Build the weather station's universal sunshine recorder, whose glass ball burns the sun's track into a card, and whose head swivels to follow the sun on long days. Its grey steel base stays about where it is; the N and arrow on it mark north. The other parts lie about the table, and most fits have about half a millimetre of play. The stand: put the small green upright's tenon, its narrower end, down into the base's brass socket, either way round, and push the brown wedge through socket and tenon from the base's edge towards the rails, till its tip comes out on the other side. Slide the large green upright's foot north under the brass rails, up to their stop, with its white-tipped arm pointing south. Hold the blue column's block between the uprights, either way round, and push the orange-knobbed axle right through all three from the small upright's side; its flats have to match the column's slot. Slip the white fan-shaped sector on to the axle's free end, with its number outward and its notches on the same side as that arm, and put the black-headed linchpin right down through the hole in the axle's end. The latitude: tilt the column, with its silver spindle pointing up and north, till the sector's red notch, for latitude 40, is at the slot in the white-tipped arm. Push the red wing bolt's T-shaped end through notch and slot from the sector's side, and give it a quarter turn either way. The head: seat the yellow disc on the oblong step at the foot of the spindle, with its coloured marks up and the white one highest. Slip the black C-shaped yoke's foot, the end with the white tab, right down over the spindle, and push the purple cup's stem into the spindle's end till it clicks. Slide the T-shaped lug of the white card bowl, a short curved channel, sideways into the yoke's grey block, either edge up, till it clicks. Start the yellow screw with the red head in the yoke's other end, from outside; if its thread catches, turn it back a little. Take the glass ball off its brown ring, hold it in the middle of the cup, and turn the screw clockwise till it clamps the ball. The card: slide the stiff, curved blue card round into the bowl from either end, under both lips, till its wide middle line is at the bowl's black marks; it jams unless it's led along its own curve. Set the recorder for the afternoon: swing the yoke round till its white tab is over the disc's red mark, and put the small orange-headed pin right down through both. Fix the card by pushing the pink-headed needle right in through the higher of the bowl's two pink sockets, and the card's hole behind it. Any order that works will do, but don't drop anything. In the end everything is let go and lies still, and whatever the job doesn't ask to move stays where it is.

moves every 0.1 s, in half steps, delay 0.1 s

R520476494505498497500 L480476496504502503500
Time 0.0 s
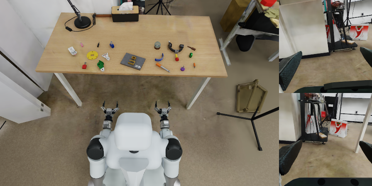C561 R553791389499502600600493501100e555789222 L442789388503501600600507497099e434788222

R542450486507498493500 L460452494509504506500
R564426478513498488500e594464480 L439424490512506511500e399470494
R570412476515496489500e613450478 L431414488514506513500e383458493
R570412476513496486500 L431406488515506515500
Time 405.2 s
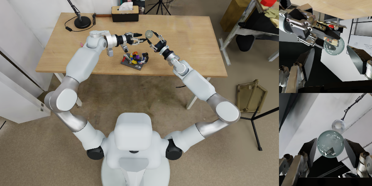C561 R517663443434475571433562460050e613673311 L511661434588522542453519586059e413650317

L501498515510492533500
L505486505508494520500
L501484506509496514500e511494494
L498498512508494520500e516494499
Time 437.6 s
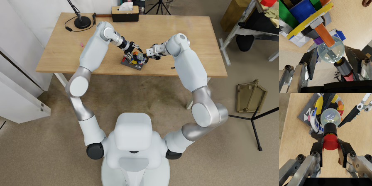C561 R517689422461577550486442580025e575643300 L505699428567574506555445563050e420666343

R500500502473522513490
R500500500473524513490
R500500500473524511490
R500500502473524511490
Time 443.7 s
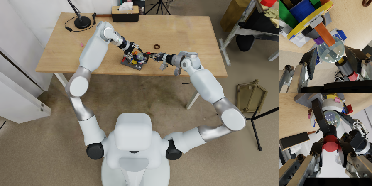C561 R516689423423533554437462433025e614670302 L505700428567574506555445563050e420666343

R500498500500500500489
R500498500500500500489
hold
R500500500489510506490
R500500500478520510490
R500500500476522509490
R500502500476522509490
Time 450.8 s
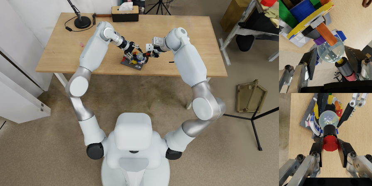C561 R516689423460580545497450587025e578646307 L505700428567574506555446564050e420666343

R500506498514486493490
R500506498e512506500
R502506498
R500506498
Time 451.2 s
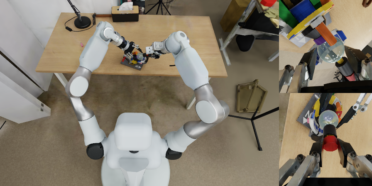C561 R516689423460578549488443581025e580646305 L505700428567574506555446564050e420666343

R500506498
R502506498
R500504498
R500504498
R500504500
R500504500
R500504500
R500504500
hold
R500504498489510506490
R500504498478520510490
R500502500473522511490
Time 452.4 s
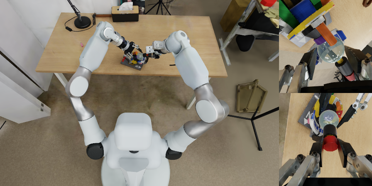C561 R516689423460579546494447585025e580647306 L505700428567574506555446563050e420666343

R498500500475522511490
R500500500475522511490
R500500502475522511490
R500500502475522511490
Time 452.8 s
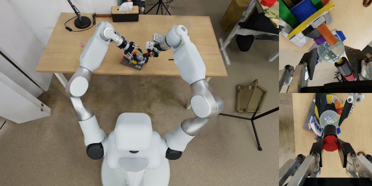C561 R516689422460584538512464593025e576647311 L505700428567574506555446563050e420666343

R500500502475522511490
R500500502484512507490
hold
hold
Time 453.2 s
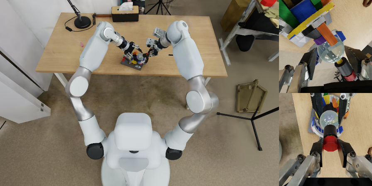C561 R516689422459586531524478594025e572647315 L505700428567574506555446563050e420666343

hold
hold
R502500502511492494490
R502500502522482490490
R502500500527478487490
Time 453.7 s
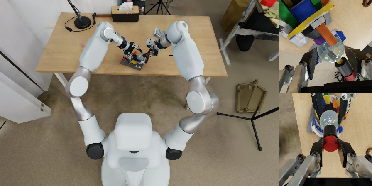C561 R516689423459585533520473594025e573647314 L505700428567574506555446563050e420666343

R500500500525478487490
R502500500525478487490
R502500500525478489490
R502500498525478489490
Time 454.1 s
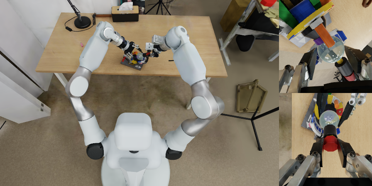C561 R516689423460582542501454589024e577646309 L505700428567574506555445563050e420666343

R502500498525478489490
R501500496514488493490
hold
hold
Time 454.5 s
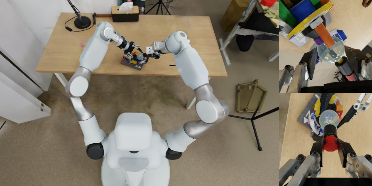C561 R516689423460578548488444582024e580646305 L505700428567574506555446563050e420666343

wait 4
R500500500491508506490
R500500500480518510490
R500500500475522511490
R500500502475522511490
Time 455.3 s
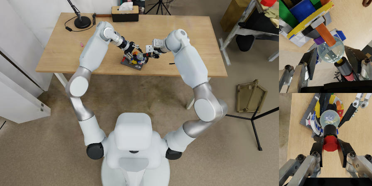C561 R516689422461581544498451587024e579646307 L505700428567574506555446563050e420666343

R500500502475522513490
R500500502475522513490
R500500502475522511490
R500500502473522511490
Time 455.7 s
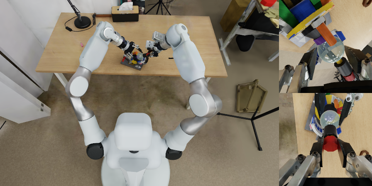C561 R516689422460584536514466593024e575647312 L505700428567574506555446563050e420666343

R501500504484512507490
R501502504495504503490
hold
hold
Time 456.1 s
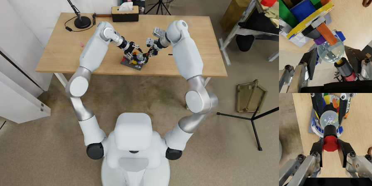C561 R516689422459586531524478595024e571647316 L505700428567574506555446563050e420666343

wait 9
R502502502500500500514
R502502502500500500514
R502502502500500500511
R502496502
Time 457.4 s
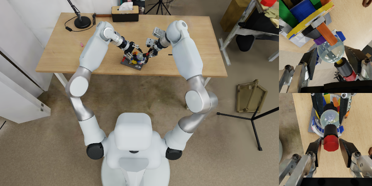C561 R516690422459586530524478595036e571647316 L505700428567574506555446563050e420666343

R500494502
R500496502
hold
hold
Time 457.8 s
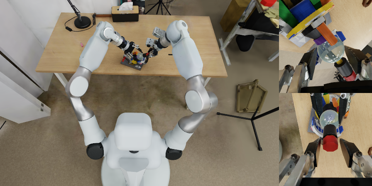C561 R516690423459586530524478595037e572647316 L505700428567574506555446563050e420666343

hold
R502500500507494497500
R504500501513488495500
R504500499516486493500
R502502498516486491500
R500502498520482490500
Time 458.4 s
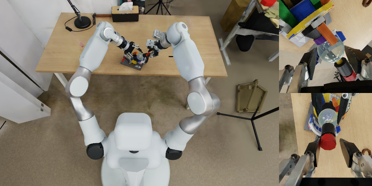C561 R517690423461585535515468593037e574647313 L505700428567574506555445563050e420666343

R499500496525476489500
R499500496525476489500
R499502496525476489500
R499502496525476487500
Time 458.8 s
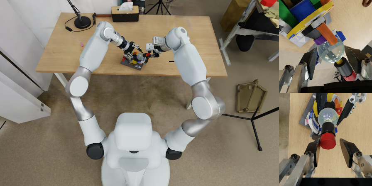C561 R517689424461581544497451587037e578646308 L505700428567574506555445563050e420666343

R499502496525476487500
R497500495525476487500
R499502496525476489500
R497502495527476489500e537510479
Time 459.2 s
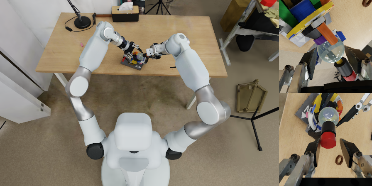C561 R517689424460575553478437574037e582647303 L505700428567574506555445563050e420666343

R497502495525476489500
R495502493525476489500
R497500495525476487500
R499502496525476487500
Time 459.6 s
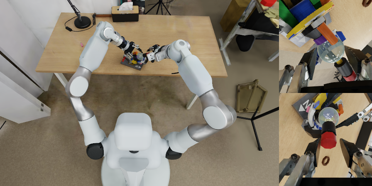C561 R517689424457569559462427558037e588648300 L505700428567574506555445563050e420666343

R498502498525478489500
R501504496525478489500
R501504496525476487500
R501504496525476489500
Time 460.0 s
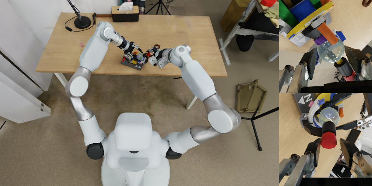C561 R516688424452560564445423532037e593650296 L505700428567574506555445563050e420666343

R499502496525476489500
R499504496525478489500
R498502498525478489500
R498504498525476489500e542532506
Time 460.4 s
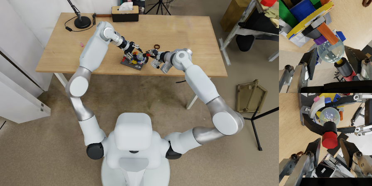C561 R516688424446552567435424506037e599654295 L505700428567574506555445563050e420666343

R500502498525476489500e543536511
R497502495525476489500
R495500497527476489500
R496502497525476489500
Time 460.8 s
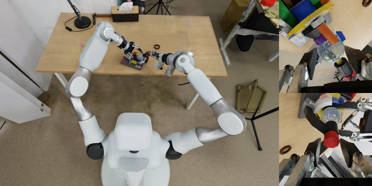C561 R516688424439544566429432480037e606660296 L505700428567574506555445563050e420666343

R496504497525476489500
R496498497525476489500
R498500498525476489500
R498498500527478489500
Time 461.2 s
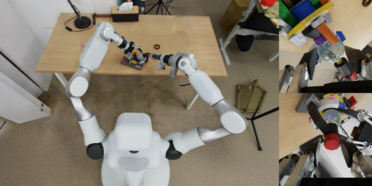C561 R516689424433539563429443459037e611665298 L505700428567574506555445563050e420666343

R500498500527478489500
R498498498527476489500
R500496500525476489500
R502496502513488495476e499500506
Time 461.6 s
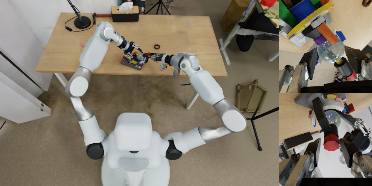C561 R515689423425534557434462435037e615670301 L505700428567574506555445563050e420666343

R503494505504498501476e496494497
R500498500502500500483
R502500502502500500487
R504500503502500500487
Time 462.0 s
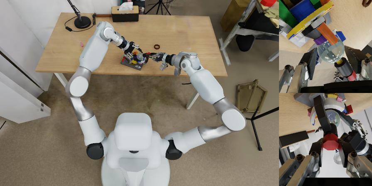C561 R515688423423532555436465431027e615671302 L505700428567574506555445563050e420666343

R504500503500500500487
hold
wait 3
R502500502489512506490
R502500502478522510490
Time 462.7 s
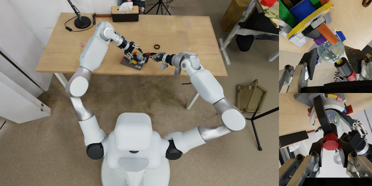C561 R515688423423532555436463433027e614670301 L505700428567574506555445563050e420666343

R502502500476524509490
R502502500473524511490
R502504500473524511490e469462480
R502504500474524509490e466460479
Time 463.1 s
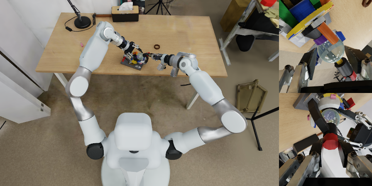C561 R515688424430537561430446453026e611666299 L505700428567574506555445563050e420666343

R502504500473526511490
R502506502473526511490
R502506500473524511490
R500506500473524511490
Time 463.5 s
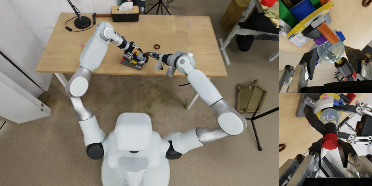C561 R516688424438543565430432478027e605659295 L505700428567574506555445563050e420666343

R500506500474524509490
R500506500474524509490
R500506500473524511490e476484505
R498506498473524511490e480488508
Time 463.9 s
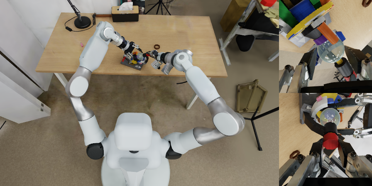C561 R516688424445550567433425501026e599654294 L505700428567574506555445563050e420666343

R498506498471522510490
R498506498471522510490
R498506500473524511490
R498506500473524511490
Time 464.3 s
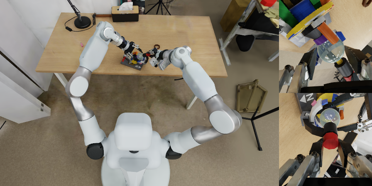C561 R516689424452560564445423531026e594651296 L505700428567574506555445563050e420666343

R496506497473524511490
R496504497471524512490
R496504497471522512490
R495504497473522513490
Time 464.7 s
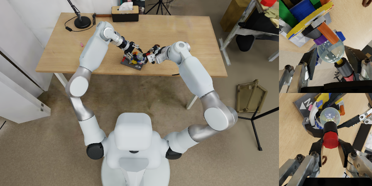C561 R517689424457568559460427555027e588648299 L505700428567574506555445563050e420666343

R494502499485512505490
R494502499
R494502499
R494504499
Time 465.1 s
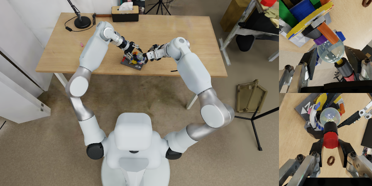C561 R517689424459572556467431565026e585647301 L505699428567574506555445563050e420666343

R494504499
R494504499
R494502499
R494502499
R494502499
R494502499
R496502497
R496502497
R494502499
R496502499 L500500500500500500514
R496502497 L500500500500500500512
R496504497 L500500500500500500509
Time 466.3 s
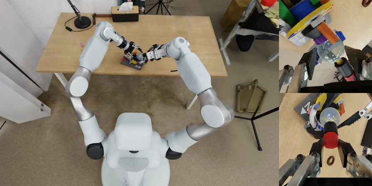C561 R517689424459572556467431565026e585647301 L505699428567574506555445563055e420666343

R496504497
R496504497 L486488499
R496504497 L474472499
R496502497 L467460501
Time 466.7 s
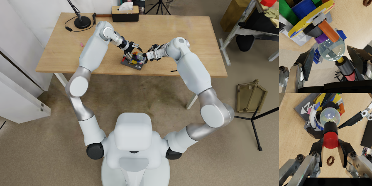C561 R516689424459572556467431565026e585647301 L504698427567574505555446563060e420666342

R498502498 L465458503
R498504498 L477476503
R498504498 L487492505
R498502498 L495504503
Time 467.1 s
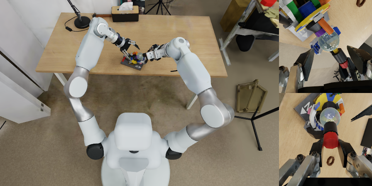C561 R516689424459572556467431565026e585647301 L499692427568573506554444563060e420664341

R498502498 L495502503e495506503
R498502498 L495500503e489510506
R498502498
R498502498 L498502502
